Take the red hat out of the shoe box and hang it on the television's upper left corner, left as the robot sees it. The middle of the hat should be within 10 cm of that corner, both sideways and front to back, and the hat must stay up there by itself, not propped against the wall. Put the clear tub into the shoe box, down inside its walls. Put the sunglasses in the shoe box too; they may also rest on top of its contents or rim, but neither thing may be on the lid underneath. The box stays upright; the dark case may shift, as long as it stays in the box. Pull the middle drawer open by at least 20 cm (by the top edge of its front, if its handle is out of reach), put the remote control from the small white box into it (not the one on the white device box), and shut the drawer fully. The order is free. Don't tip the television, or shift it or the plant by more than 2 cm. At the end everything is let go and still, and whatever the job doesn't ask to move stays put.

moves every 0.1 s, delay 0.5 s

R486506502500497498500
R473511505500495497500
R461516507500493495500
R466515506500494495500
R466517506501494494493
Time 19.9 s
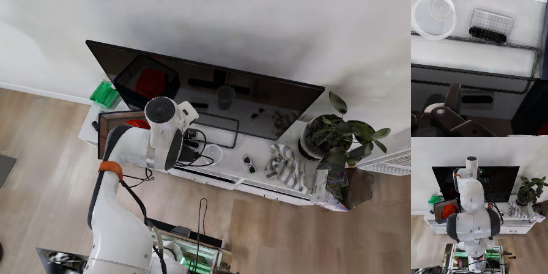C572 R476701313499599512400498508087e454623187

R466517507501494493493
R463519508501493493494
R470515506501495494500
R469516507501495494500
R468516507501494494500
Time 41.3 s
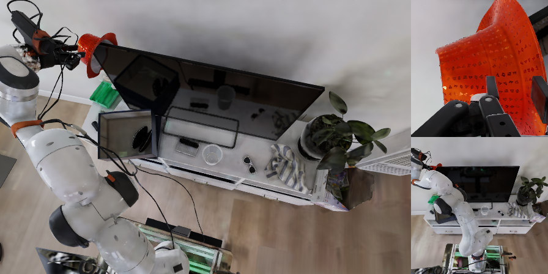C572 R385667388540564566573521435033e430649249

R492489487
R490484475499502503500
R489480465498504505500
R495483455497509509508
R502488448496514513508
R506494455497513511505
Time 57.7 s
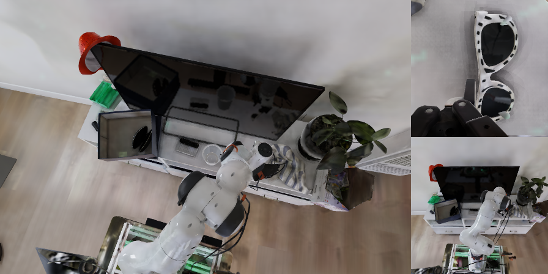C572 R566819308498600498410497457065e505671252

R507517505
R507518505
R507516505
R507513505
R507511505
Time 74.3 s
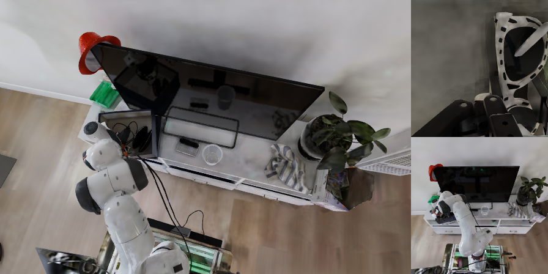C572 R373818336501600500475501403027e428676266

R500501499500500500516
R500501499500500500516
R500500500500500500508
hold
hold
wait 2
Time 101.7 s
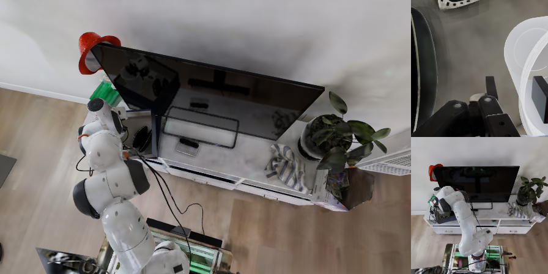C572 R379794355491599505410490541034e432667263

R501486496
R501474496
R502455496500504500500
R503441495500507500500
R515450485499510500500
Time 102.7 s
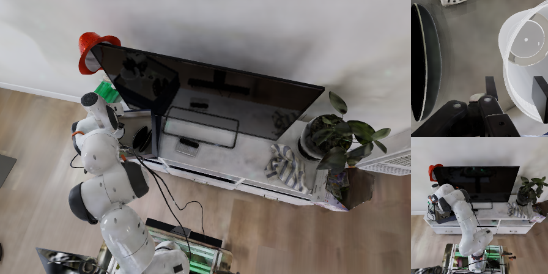C572 R379780356492600505411491545034e433660260

R535505470501511503500
R528504476501509503500
R529502475501508503500
R530501475502509503500
R534502473502510503500
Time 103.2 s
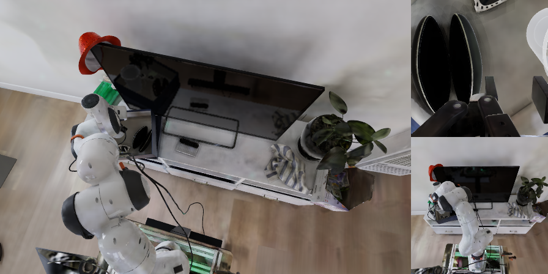C572 R390773347495600504417494556034e437649252

R527501478502508503500
R528501477502509503500
R529501477502509503500
R533501474503510503500
R527500480503508503500
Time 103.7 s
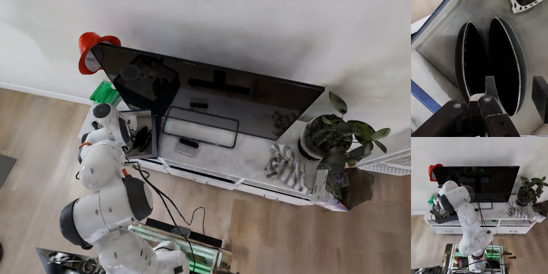C572 R402776338496600503423495564034e441643246

R529500479503509503500
R530500478503510503500
R534500476503511503500
R527499482503508503500
R528499481503508502500
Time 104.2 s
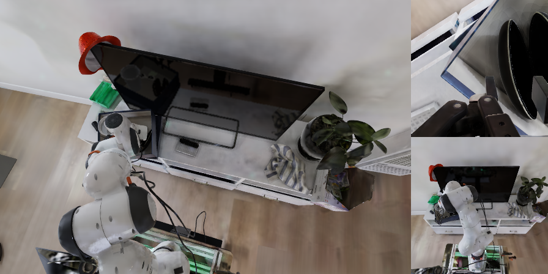C572 R414778328497600504430495572034e445638241

R529499480503509502500
R533501478503510502500
R527500483503509502500
R529501483503509502500
R530503483503510502500
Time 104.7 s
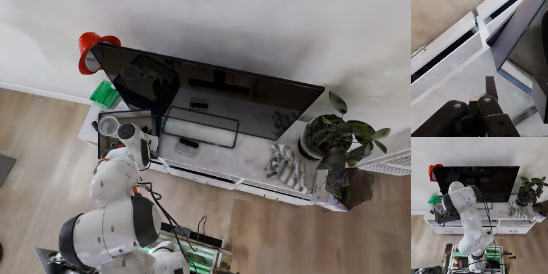C572 R426779319497600504438495579034e448634236

R534505481504511502500
R528504486504509502500
R529507486504509501500
R529510487504510501500
R533514485504511501500
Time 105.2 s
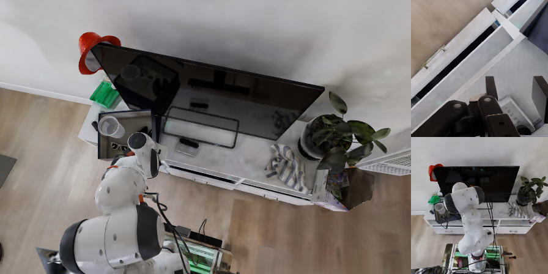C572 R437782310497600504447495584034e451631231

R527511490503509501500
R528516491503509501500
R529522493503510501500
R533529492504511500500
R527526496503508500500
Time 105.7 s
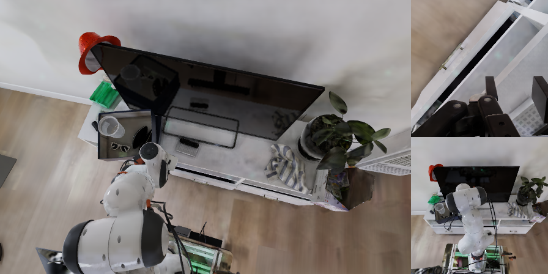C572 R449786301498600504457495590034e454630230

R525531497503508500500
R524535499503508500500
R526540498503509500500
R522534500503507499500
R522538501503507499500
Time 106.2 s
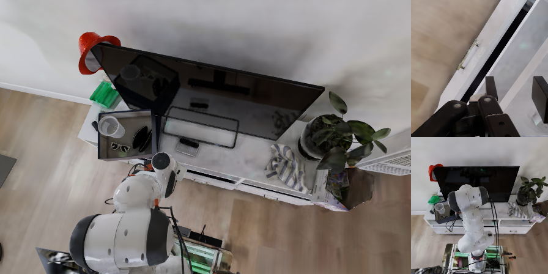C572 R459792294498600505470494595034e456632233

R520541504503508499500
R521546505503509500500
R518540508502508500500
R517544510502509500500
R516548511503509500500
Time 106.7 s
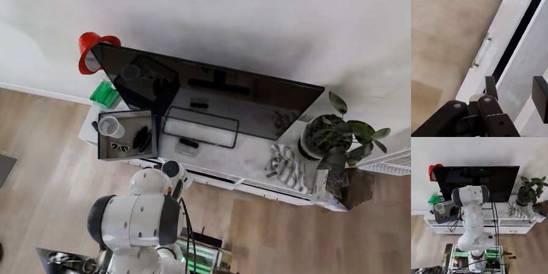C572 R467803289499600506481494598034e461638243

R516552512503510500500
R513545511503509500500
R514548510503510500500
R514550510503510499500
R515554510503511499500
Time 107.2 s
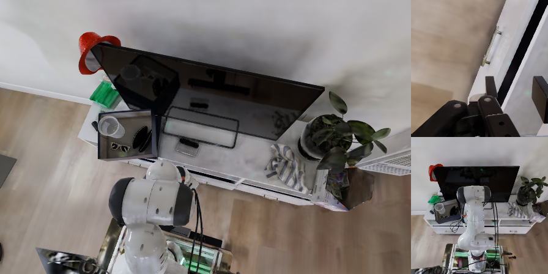C572 R473815286500600506490494599034e468648253

R513546510503509499500
R514548509503510499500
R515550509504510499500
R516552508504511499500
R514546508503510499500
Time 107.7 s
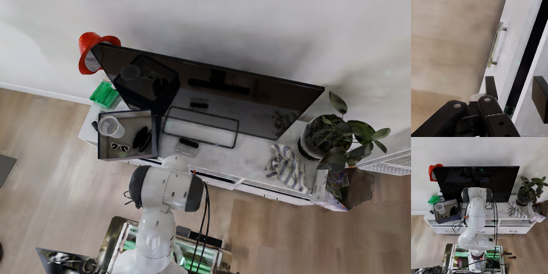C572 R477829285500600506500494600034e475662262

R513544507503509500500
R511539508503508499500
R511535508503507499500
R510531507503507499500
R509527507503506499500
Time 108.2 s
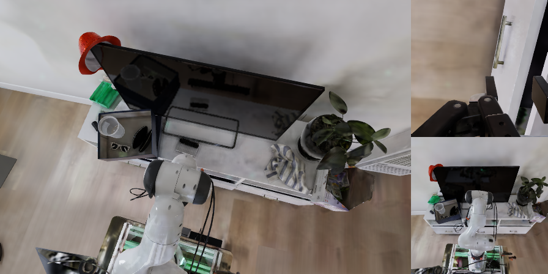C572 R480843285501600507510493599034e480676268

R508524506503506499500
R507521506503505499500
R507519506503505499500
R507519506503505499500
R507518505502504499500
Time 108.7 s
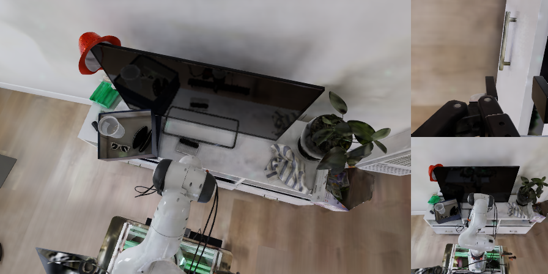C572 R483853284501600507517493598034e484687270

R506516505502504499500e503519501
R505513505502503499500
R505511504502503499500
R505509504502501498500
R505509504
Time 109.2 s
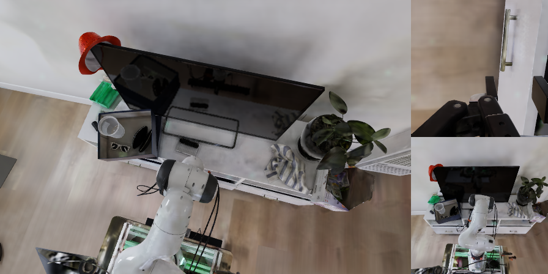C572 R484858285501600508520492598034e485692271

R505508504
R505508503
R503506502
R502504501
hold
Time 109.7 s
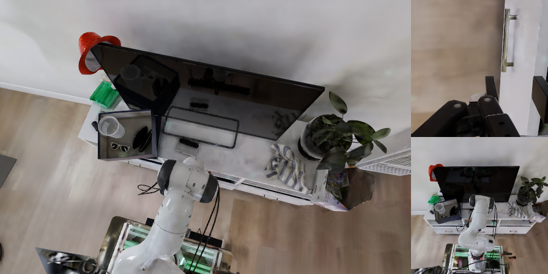C572 R485860285501600508523492597034e486694271

hold
R500498500
R499497500
R499498500
R500498499
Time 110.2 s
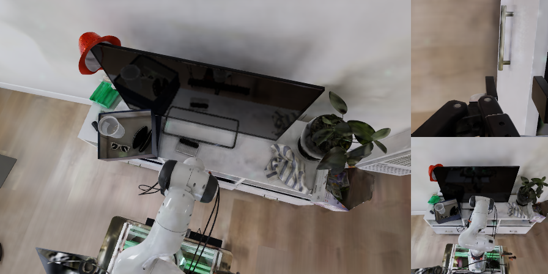C572 R486862286503600509523490597034e486697271

R500498499
R501498499
R500498499
R500497499
R500497500
R502512504502501500500
R504526509504501500500
R506540513506501499500
R507552516507501499500
R508556517507501499500
R508555519507501499500
R509546521506501499500
R508538523506501500500
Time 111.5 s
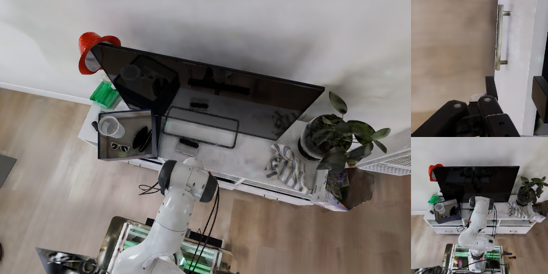C572 R486863287504599511523489597034e486699271

R508531524505501500500
R507527523505501500500
R506526519503501500500
R504527515
R501528509
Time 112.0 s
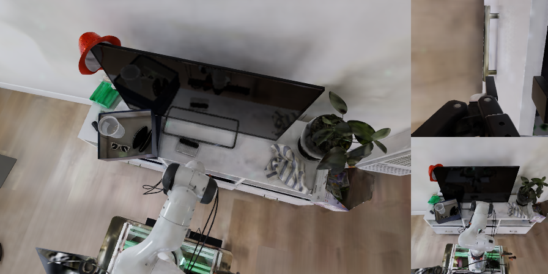C572 R488878293505599516523483596034e486714271

R500528505
R499528502
R499528500
R499523500
R500518500
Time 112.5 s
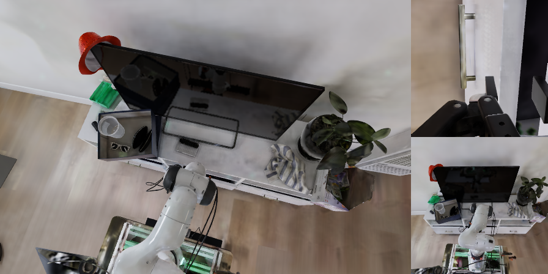C572 R491884300507598521524478595034e486722270

R500514499
R500511499
R498510494
R497508489499500501500
R493506475496500502500
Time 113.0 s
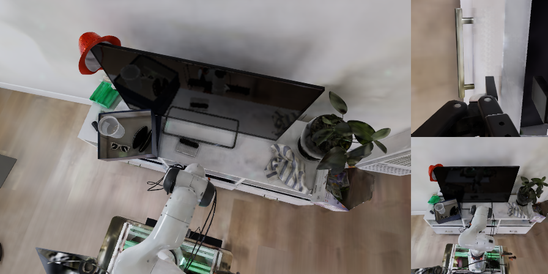C572 R491889301507598521524478595034e485727268

R490503463493500503500
R487501452489500504500
R484500439486500505500e498485505
R482499434485500505500
R481498429483500505500
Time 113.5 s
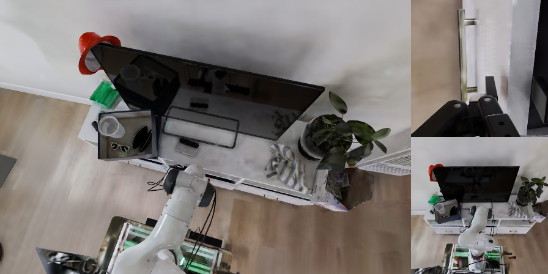C572 R491892300506598520524479595034e484729268

R480497426482500505500
R481495432483500505500
R481494432484500505500
R481492433484501505500
R483491438485501504500
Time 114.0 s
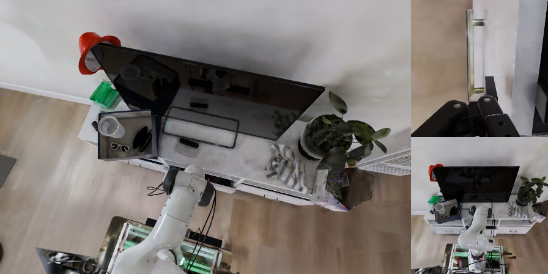C572 R488892291504599514524486596034e484728268

R482491436484501504500
R482490437484501504500
R483490439485501504500
R486490452488501503500
R487490456489501503500
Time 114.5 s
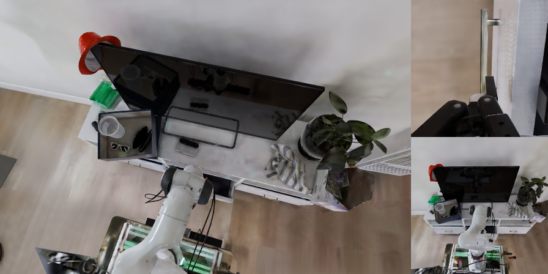C572 R484893273500600499524501597034e483726270

R489490461490501503500
R489490464491501502500
R490490467492501502500
R491490471493501502500
R491490473494501501500
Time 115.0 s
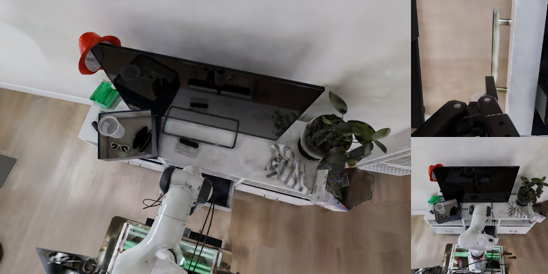C572 R480893258497599486523515596034e482725270

R492490474494501501500
R492490474494501501500
R491490473494501501500
R491490473494501501500
R492491475495501501500
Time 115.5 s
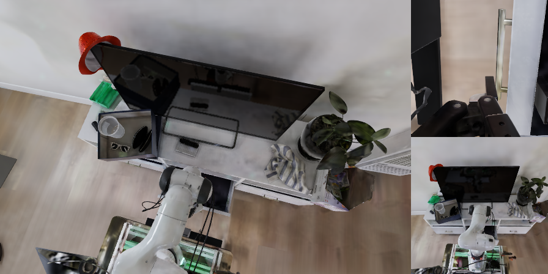C572 R478893251495598480523520595034e481724270

R492491477495501501500
R493491480496501501500
R494492482496501501500
R494492483496501501500
R494492484496501501500
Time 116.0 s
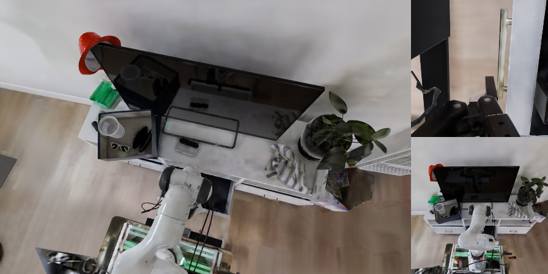C572 R477892248495597478523522595034e481724270

R494492485497501501500
R495493489
R496494494
R498495500
R499497505
